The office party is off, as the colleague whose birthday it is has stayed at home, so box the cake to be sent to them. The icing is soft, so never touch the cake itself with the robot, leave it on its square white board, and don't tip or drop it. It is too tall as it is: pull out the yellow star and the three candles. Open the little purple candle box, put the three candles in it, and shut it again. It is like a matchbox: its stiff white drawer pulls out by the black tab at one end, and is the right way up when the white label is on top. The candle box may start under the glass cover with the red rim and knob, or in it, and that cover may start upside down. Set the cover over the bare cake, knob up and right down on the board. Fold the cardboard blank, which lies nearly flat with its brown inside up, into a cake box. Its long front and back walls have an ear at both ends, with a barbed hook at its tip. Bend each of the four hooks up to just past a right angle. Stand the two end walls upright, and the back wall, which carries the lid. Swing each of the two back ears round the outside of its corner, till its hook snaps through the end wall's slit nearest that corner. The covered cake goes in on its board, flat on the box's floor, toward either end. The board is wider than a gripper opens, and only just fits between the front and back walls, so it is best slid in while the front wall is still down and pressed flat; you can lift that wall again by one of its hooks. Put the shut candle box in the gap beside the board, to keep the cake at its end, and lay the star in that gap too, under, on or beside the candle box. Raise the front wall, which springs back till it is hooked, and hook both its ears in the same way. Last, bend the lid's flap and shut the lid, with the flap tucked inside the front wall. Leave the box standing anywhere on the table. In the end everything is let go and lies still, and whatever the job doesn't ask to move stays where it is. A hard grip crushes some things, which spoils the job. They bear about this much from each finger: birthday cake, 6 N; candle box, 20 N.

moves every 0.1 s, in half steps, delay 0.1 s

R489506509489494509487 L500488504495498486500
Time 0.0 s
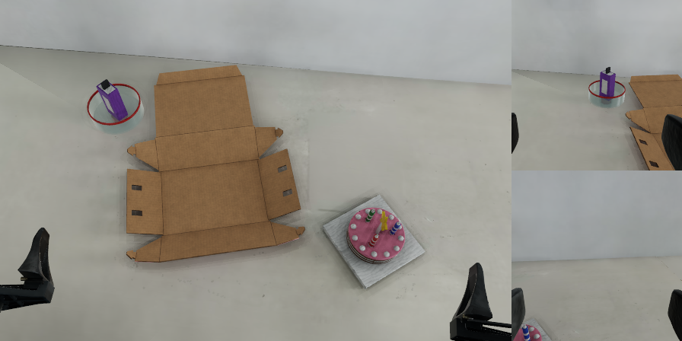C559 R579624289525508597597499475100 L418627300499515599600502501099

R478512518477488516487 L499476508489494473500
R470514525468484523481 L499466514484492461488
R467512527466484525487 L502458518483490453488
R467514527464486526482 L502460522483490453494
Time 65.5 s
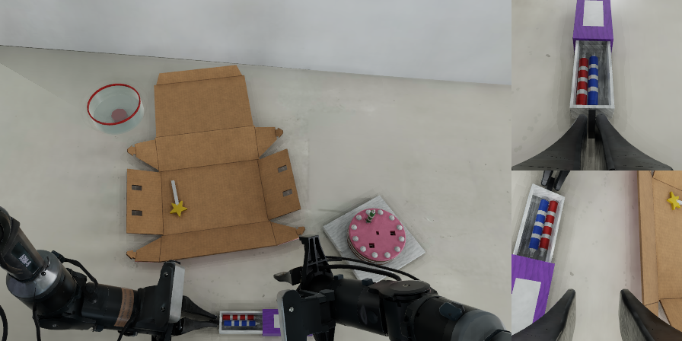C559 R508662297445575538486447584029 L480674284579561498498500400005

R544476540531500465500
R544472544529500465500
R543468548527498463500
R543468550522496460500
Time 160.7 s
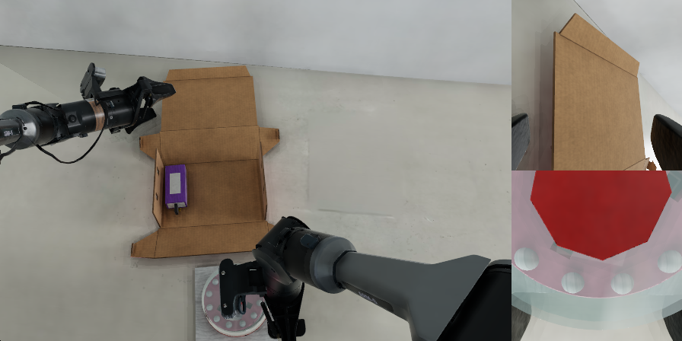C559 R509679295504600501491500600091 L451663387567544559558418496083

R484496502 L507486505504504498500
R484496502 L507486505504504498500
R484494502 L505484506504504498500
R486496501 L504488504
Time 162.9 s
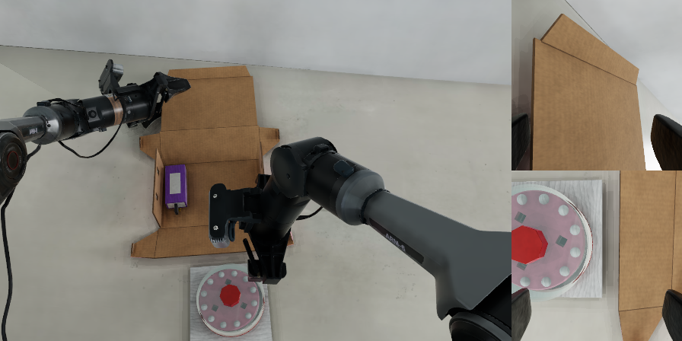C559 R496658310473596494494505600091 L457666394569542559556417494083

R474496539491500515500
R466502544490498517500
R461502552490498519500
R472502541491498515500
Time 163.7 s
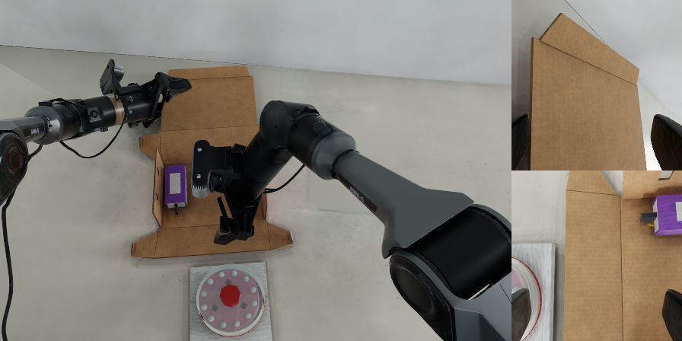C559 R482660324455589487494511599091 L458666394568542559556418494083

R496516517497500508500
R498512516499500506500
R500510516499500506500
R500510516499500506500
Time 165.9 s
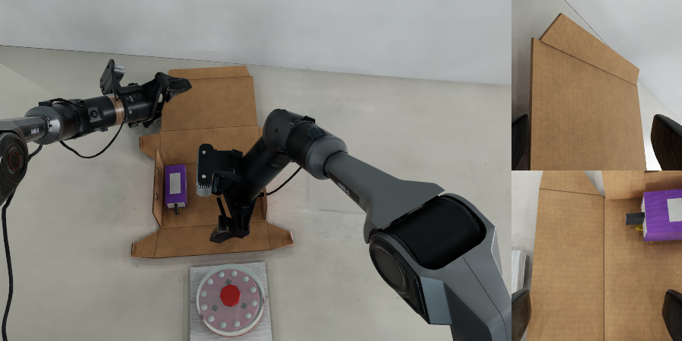C559 R479670328448584485493513599091 L458666394568542559556418494083

R499542494
R499540494506500501500
R499534494510500501500
R497530494512500501500
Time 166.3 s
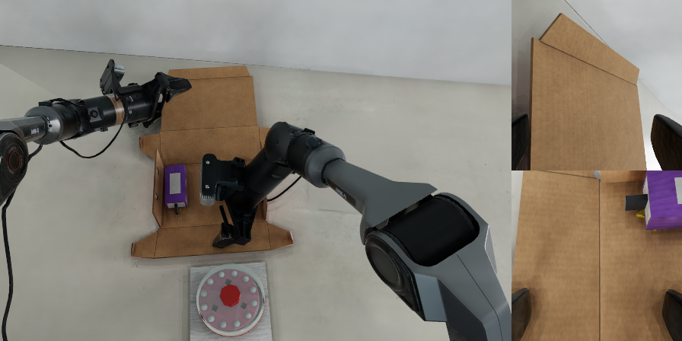C559 R480676328448585488494510599091 L458666394568542559556418494083

R495518494508498501500
R497520492508498499500
R499524490506498497500
R499528490508500497500
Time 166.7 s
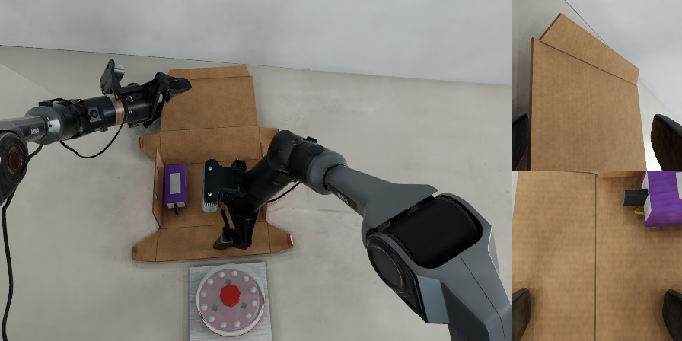C559 R480678329446584493494505600091 L458666394568542559556418494083

R499532488508500497500
R501532488
R503528486
R503526486
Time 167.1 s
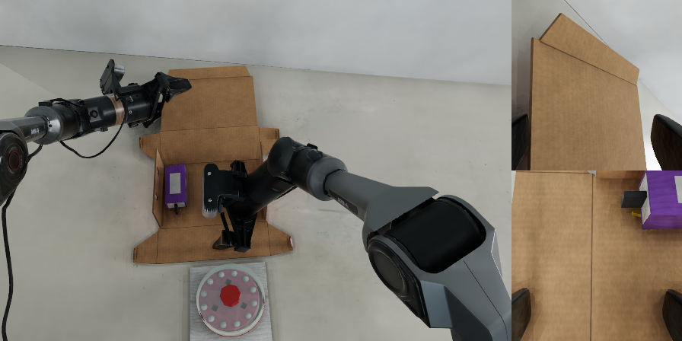C559 R479679330445584498493499600091 L458666394568542559556418494083

R505526485495500494500
R504526483495500494500
R504526483495500494500
R505526485495500494500
R505526485495500494500
R504526483495500494500
R504536483495500494500 L503478488507508509500
R504546483495500494500 L506456475516518519500
R504544483495500494500 L508448461523524526500
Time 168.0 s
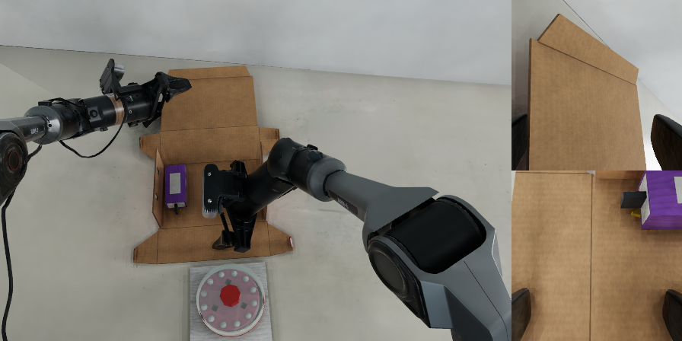C559 R479679330445584498494498600091 L458665393569542559558419492083

R504542483495498494500 L507450453527528530500
R506544483495498492500 L509454449527530530500
R506544483493500493500 L511458445527530530500
R506544481493500493500 L510462441527532528500
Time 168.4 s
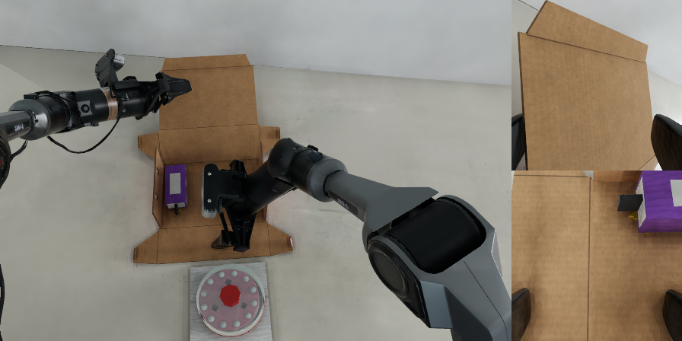C559 R479679330444583499494497600091 L458657388569546556567431473084

R508544481493500493500 L512464437529532525500
R508544481493500493500 L513468432529534525500
R508544481493500493500 L513470428526534524500
R508544483493500493500 L515474424526536524500
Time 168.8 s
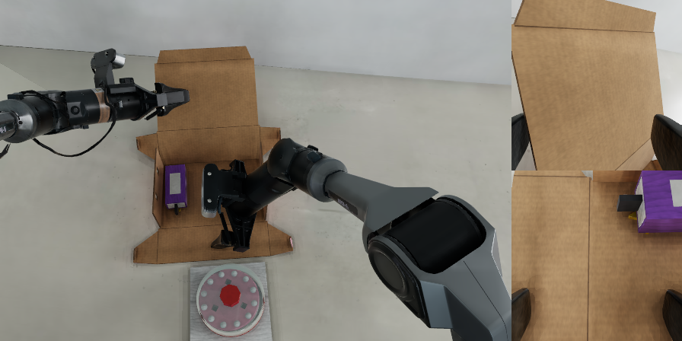C559 R479679330444583499494497600091 L458652380570549553572448453084

R508544481493498493500 L516480420526538524500
R508544481493498493500 L516486420524536522500
R508544481493500493500 L517490426522534518500
R508544481493500493500 L518494440513528511500
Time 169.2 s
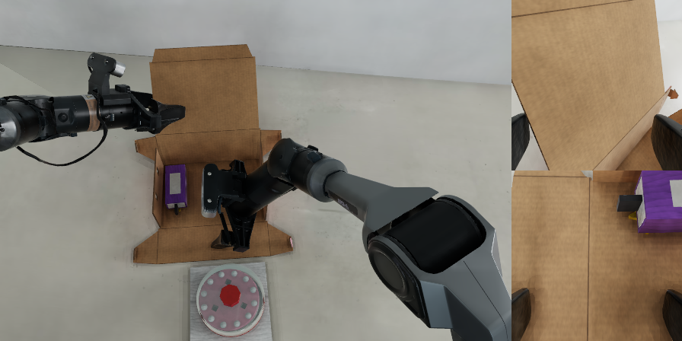C559 R479679330444583499494497600091 L457649371570551550570467436084

R508544481493498493500 L521498444509524507500
R508544481493498493500 L521498446506522503500
R508544481493498493500 L521500448506520503500
R508544481493498493500 L522502456502518500500
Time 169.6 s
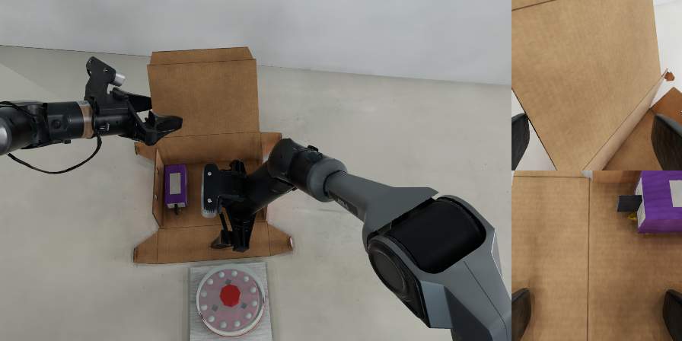C559 R479679330444583499494497600091 L457648367570552548566477429084

R508544481493498493500 L522502458502516500500
R508544481493498493500 L522502456500516500500
R508544481493498493500 L523502451502518500500
R508544481493498493500 L523502451502518500500
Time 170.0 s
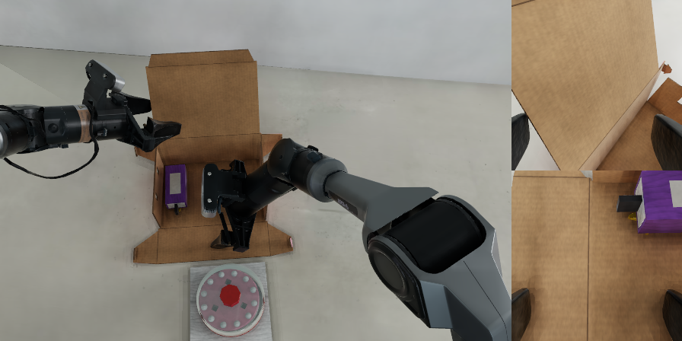C559 R479679330444583499494497600091 L457647364570553548565481426084

R508544481493498493500 L524502455500516500500
R508544481493498493500 L522504462498514496500
R508544481493498493500 L523504466496514496500
R508544481493498491500 L523504468495512494500
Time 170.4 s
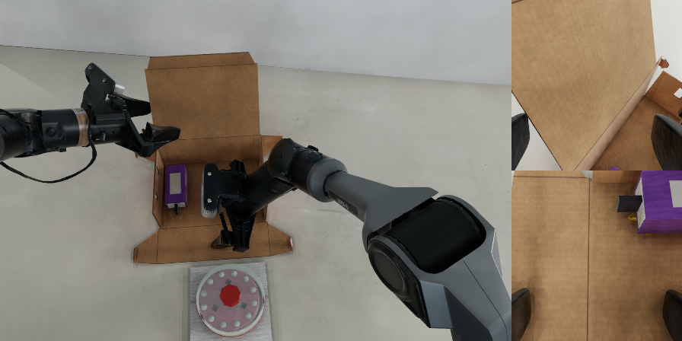C559 R479679330444583499494497600091 L457647363570553547563484424084

R508544481493498493500 L523504468495512494500
R508544481493498493500 L523504468495512494500
R508544481495498492500 L520502474496510496500
R508542481495498490500 L514502483498508498500
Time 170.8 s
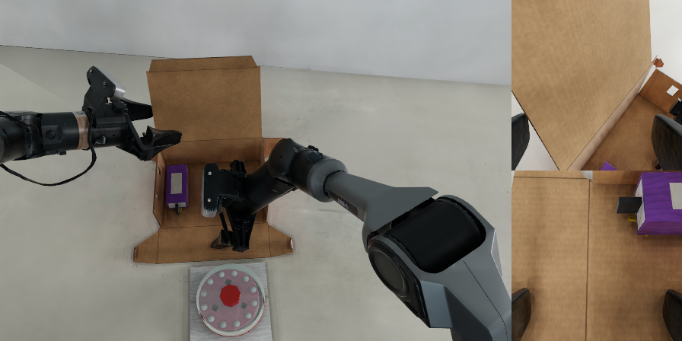C559 R479679330444583499495498600091 L458647360572552545561482423084

R508544481495498490500 L511502491
R508544481495498490500 L509502493
R508542481495496492500 L506500497
R508542481495496492500 L506500497
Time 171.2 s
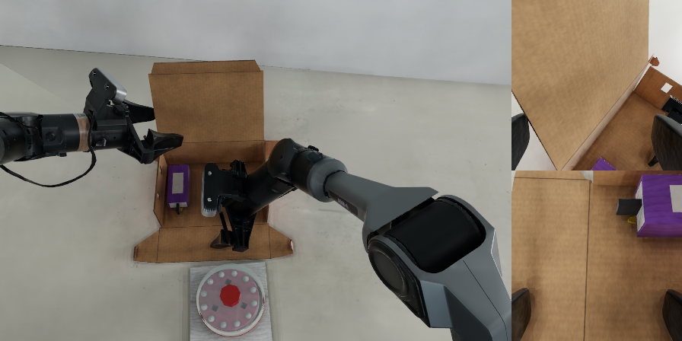C559 R479679330444583499495498600091 L459647359574552543559482421084

R508542481495496492500
R508544481495496490500
R508544481495496490500
R508542481495496490500 L500500496
R508542481495496492500 L499500490
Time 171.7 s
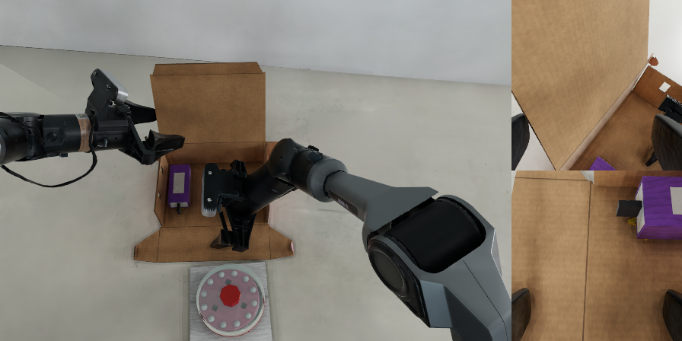C559 R479679330444583499495498600091 L459647359574552542558482421084

R508542481495496492500 L498500484
R508542481495496492500 L496500482
R508544481495496490500 L497500490
R508544481495496490500 L496500496
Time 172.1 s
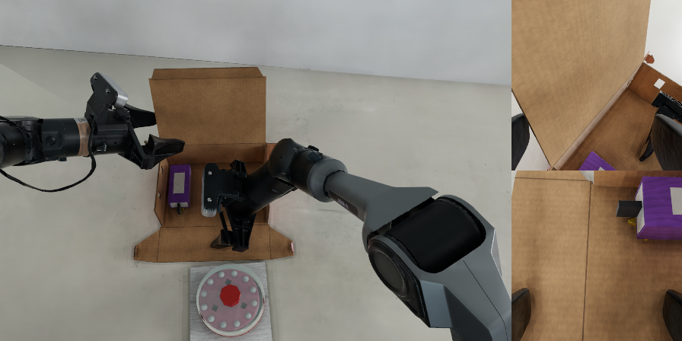C559 R479679330444583499495498600091 L460647356574553542558482421084

R508542481495496490500 L496500500
R508542481495496492500 L496502500
R508542481495496492500 L496502500
R508542481495496492500 L496500500
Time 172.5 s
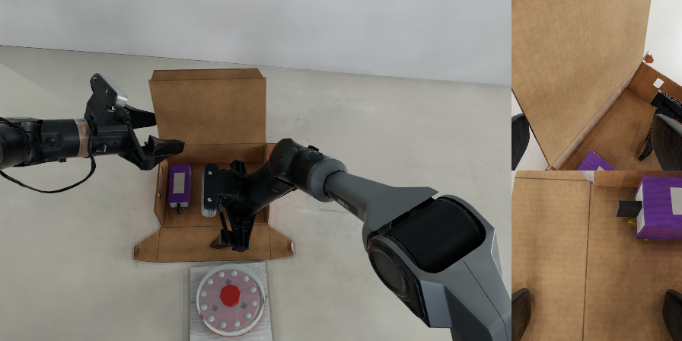C559 R479679330444583499495498600091 L460647356574553542558482421084

R508542481495496490500
R508542481495496490500
R508544481495496490500
R508542481495496492500
R508542481495498492500
R508542481495496492500
R508544481495496490500
R508544481495496490500 L477488494
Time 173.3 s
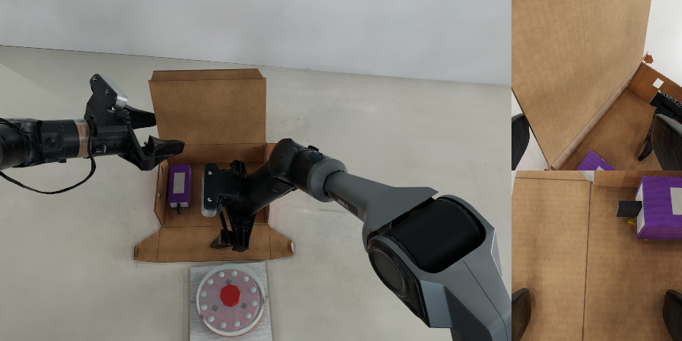C559 R479679330444583499495498600091 L460647356574552542558482421084

R508542481495496490500 L457474488
R508542481495496492500 L443472493502496502489
R508542481495498492500 L434472504502494504489
R508542481495498492500 L432492529507488509460
